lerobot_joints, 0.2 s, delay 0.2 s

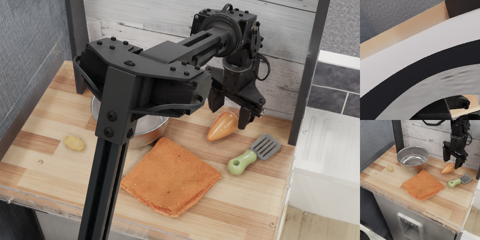R joints -7 30 -2 -1 62 15, 389 -49 49, 0 0 -100, -39 -92 0, 42. Camera -170 -163 684, 62 21 -76, 32 -95 0
{"j1.pos": -7.2, "j2.pos": 30.2, "j3.pos": -2.5, "j4.pos": -0.6, "j5.pos": 62.2, "j6.pos": 15.3, "grip.pos": 81}

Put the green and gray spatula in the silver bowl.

{"j1.pos": -11.1, "j2.pos": 24.7, "j3.pos": 5.5, "j4.pos": -0.7, "j5.pos": 60.3, "j6.pos": 15.5, "grip.pos": 69}
